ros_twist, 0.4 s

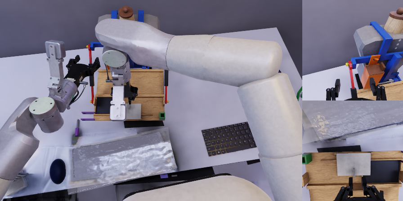R 425 53 167, -15 3 -99, 22 98 0, 19. L 571 156 240, 85 -38 -36, -39 -92 7, 64. Camera 124 29 848, 38 -9 -92, -22 -98 0

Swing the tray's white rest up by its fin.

right_twist: {linear: {x: 0.004, y: -0.005, z: -0.017}, angular: {x: 0.00, y: 0.00, z: -0.01}}
right_gripper: {position: 0.020}
left_twist: {linear: {x: 0.000, y: 0.000, z: 0.000}, angular: {x: 0.00, y: 0.00, z: 0.00}}
left_gripper: {position: 0.065}
